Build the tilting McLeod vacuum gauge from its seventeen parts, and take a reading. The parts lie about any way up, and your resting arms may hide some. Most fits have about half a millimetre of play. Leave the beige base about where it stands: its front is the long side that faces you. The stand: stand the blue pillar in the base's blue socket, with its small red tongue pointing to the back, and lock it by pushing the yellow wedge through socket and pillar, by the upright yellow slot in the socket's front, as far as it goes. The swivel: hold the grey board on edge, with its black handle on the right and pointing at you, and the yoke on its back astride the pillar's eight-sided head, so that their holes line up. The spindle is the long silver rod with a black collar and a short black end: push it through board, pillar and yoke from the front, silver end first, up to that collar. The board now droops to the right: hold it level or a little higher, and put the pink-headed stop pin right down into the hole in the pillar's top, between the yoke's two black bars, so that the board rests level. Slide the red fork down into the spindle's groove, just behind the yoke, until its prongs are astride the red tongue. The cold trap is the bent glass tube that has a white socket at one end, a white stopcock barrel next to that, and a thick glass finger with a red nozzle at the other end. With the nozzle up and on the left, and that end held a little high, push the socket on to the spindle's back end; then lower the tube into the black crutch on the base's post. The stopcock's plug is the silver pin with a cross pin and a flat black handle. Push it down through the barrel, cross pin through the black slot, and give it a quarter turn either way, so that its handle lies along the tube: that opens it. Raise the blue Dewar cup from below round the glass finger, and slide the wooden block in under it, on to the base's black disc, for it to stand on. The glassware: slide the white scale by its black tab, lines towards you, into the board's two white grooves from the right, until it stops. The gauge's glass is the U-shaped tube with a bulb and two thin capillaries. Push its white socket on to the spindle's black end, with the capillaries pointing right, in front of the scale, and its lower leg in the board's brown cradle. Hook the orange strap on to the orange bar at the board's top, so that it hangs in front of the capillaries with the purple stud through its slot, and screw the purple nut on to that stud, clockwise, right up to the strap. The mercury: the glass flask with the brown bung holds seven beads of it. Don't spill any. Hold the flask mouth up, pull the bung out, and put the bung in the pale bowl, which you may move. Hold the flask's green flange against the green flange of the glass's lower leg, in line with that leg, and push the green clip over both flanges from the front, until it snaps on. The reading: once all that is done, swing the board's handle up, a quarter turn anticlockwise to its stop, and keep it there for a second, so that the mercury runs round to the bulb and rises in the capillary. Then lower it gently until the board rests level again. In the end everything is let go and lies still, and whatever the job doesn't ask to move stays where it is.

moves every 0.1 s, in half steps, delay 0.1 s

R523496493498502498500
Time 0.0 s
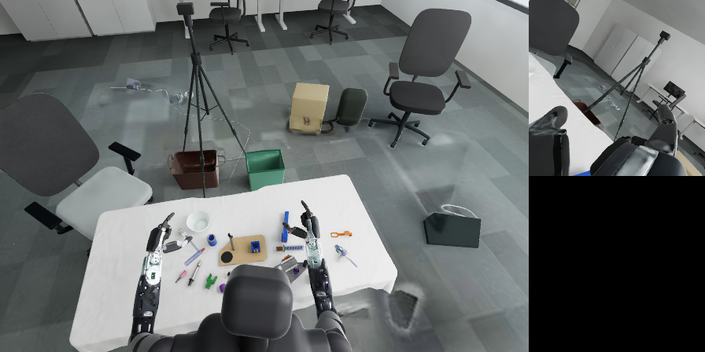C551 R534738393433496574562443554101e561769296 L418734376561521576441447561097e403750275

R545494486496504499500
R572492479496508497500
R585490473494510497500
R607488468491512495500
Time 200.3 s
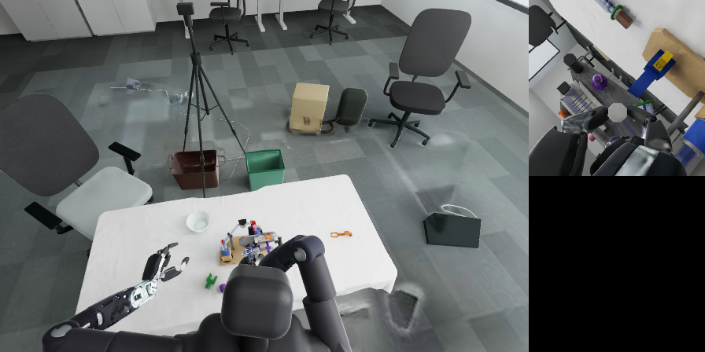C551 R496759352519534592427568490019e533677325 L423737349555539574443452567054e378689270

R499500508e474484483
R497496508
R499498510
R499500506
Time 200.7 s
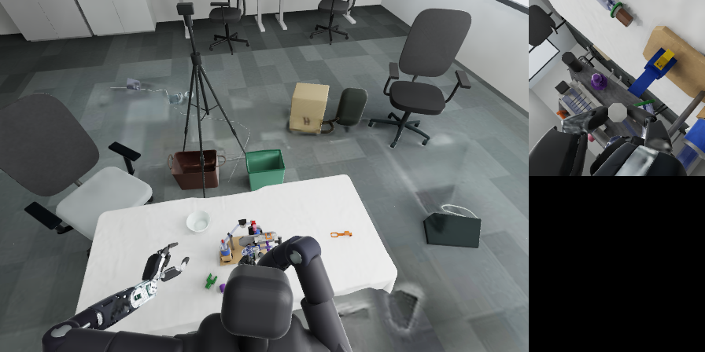C551 R495759354519534592427568490019e530675323 L423737349555539574443452567054e378689270

R499500506
R499500508
R499500506e489494493
R499500508e489494493
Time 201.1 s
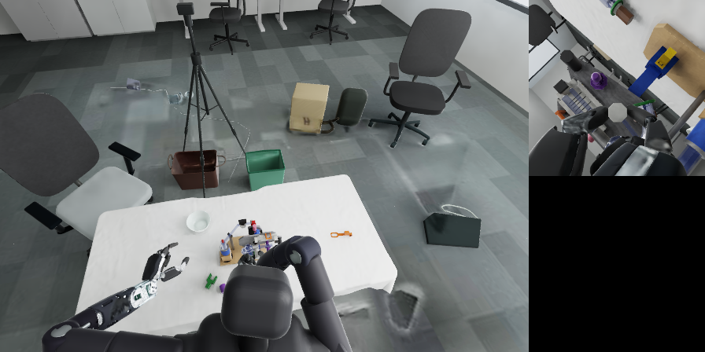C551 R495759355519534592427568490019e530675323 L423737349555539574443452567054e378689270

R497498510
R499500506
R499500506
R497500508
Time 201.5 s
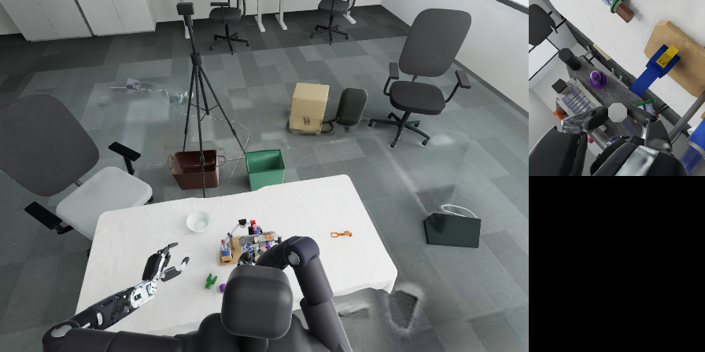C551 R495759357519534592427568490019e529675322 L423737349555539574443452567054e378689270

R497500508
R499500508
R499500508
R499500508
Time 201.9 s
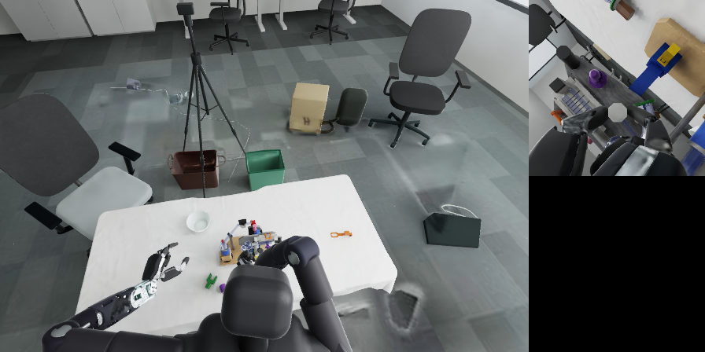C551 R495759358519534592427568490020e529675322 L423737349555539574443452567054e378689270

R499500504
hold
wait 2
R500500502500500502523
R500500502500500502523
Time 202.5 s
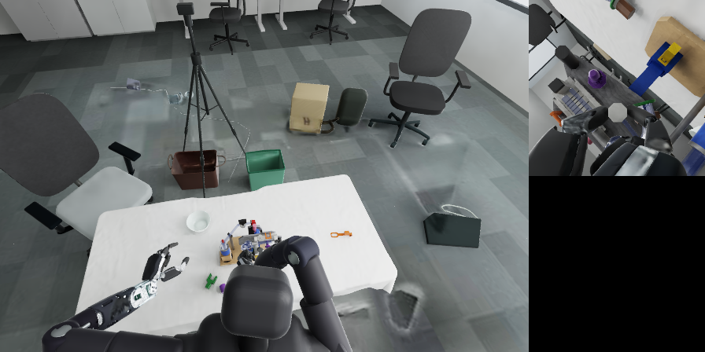C551 R494759359519534592427568490020e529675323 L423737349555539574443452567054e378689270

R500500500500500500516
R500502500500500500505
hold
hold
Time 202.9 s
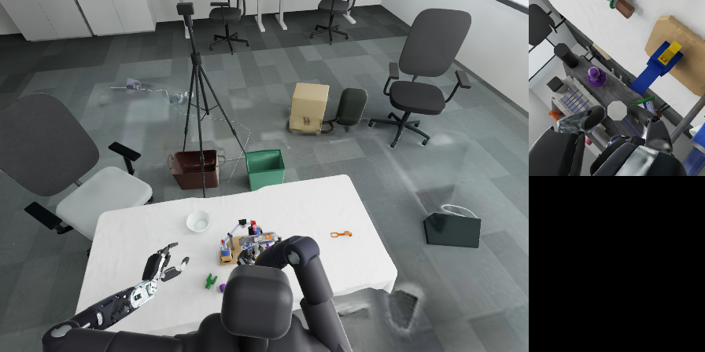C551 R494759359519534592427567490029e529675322 L423737349555539574443452567054e378689270

hold
R498488486
R495476474
R494466465496500502500
R497462460494500503500
R512466470485498512500
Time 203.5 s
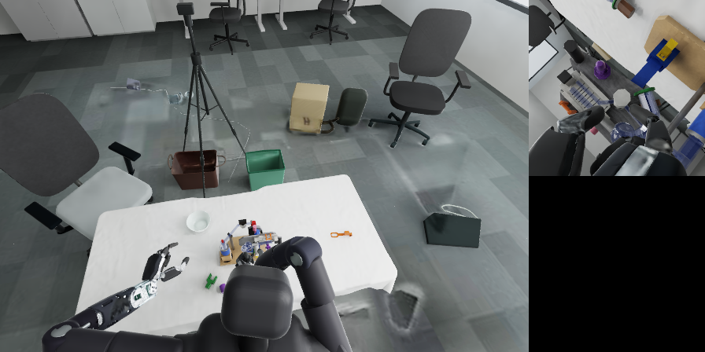C551 R494754354518536592426567489029e532672320 L423737349555539574443452567054e378689270

R524474481476498519500
R539476487467500528511
R544476484460498533511
R555472485453502542508
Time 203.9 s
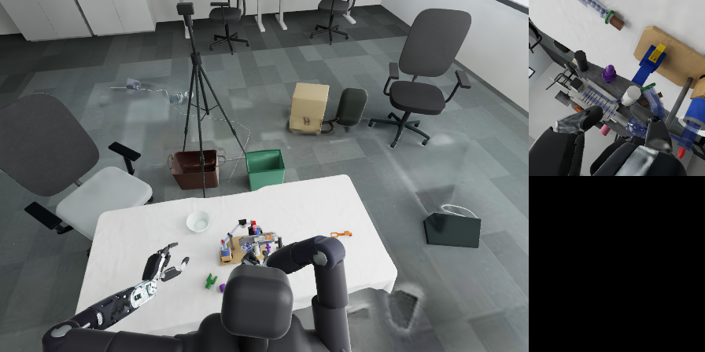C551 R499749349509555583418551475034e548667318 L423737349555539574443452567054e378689270

R563470486447504547500
R567472490448508549500e660548456
R567476492448510551500e643564452
R565492504448512553500
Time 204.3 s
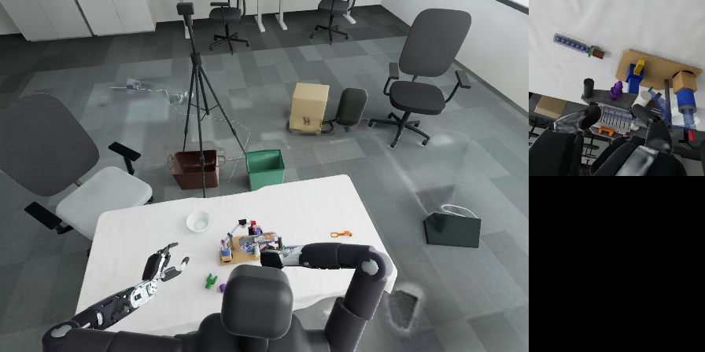C551 R511744346487582556407510464037e577672311 L423737349555539574443452567054e378689270

R562502514450516553500
R565518524450520553500
R566526528450522553500e547564486
R568530530450526551500e537562491
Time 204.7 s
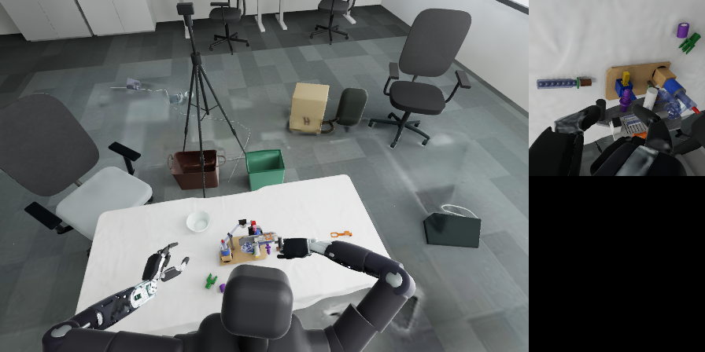C551 R523744349457586527410462479037e593684304 L423737349555539574443452567054e378689270

R566530530452528552500
R566530530454530552500
R566534528454534550500
R566534528456538548500e516554498
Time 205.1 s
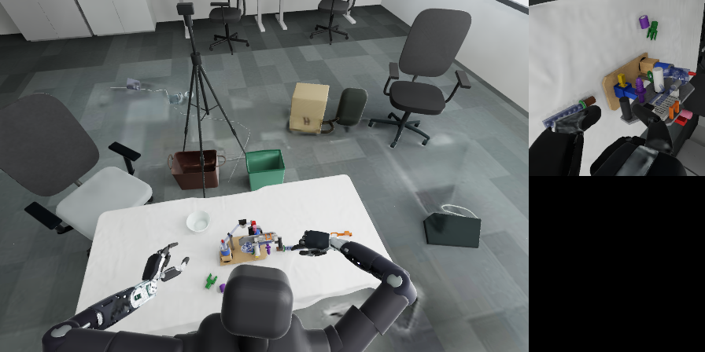C551 R537749355429570511431429514037e597694304 L423737349555539574443452567054e378689270

R566534526457540546500e518558496
R568534526460544547500
R566534526461546545500
R564534526463548541500
